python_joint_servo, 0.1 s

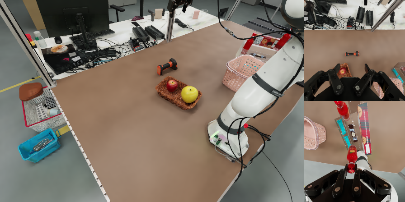R joints 15 -57 7 -152 10 77 7, 145 -424 358, -33 -3 -94, 18 -98 -3, 27. L joints 7 -9 -13 -109 -12 115 2, 575 424 462, 26 -19 -95, -10 -98 17, 88. Camera -45 1149 768, 47 -46 -75, -63 -77 7
right.servo_j([0.270, -0.988, 0.122, -2.647, 0.169, 1.345, 0.122])
right.gripper.move(0.027)
left.servo_j([0.116, -0.163, -0.222, -1.894, -0.216, 2.002, 0.040])
left.gripper.move(0.088)

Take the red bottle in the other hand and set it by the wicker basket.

right.servo_j([0.234, -0.786, 0.190, -2.486, 0.231, 1.348, 0.255])
right.gripper.move(0.000)
left.servo_j([0.069, -0.268, -0.221, -2.069, -0.332, 2.147, 0.180])
